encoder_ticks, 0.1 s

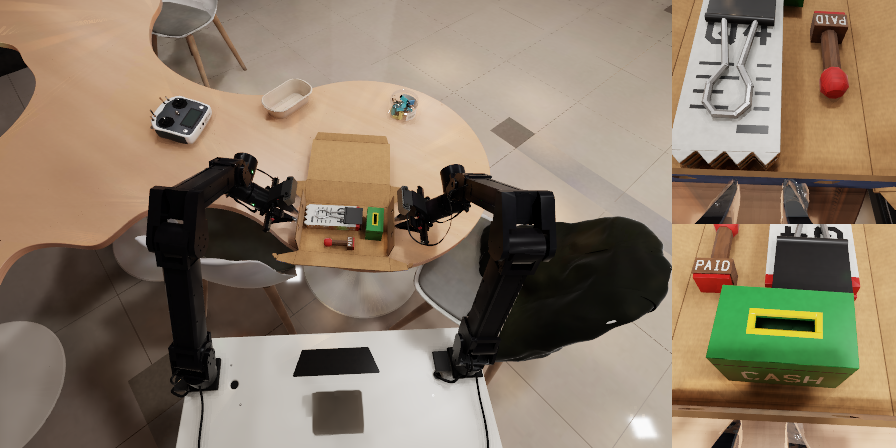R joints -2 109 68 -41 -48 -81, 359 -188 55, 7 75 -66, 99 -12 -3, 21. L joints -12 122 89 -50 49 83, 394 99 57, -9 -75 -66, -99 11 1, 21. Camera -145 12 875, 53 -3 -85, -5 -100 1
2024,3287,2817,1582,1499,1130,21,1912,3435,3065,1481,2602,2995,21

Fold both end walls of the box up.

2035,3280,2817,1600,1495,1143,20,1903,3436,3065,1491,2618,2988,20
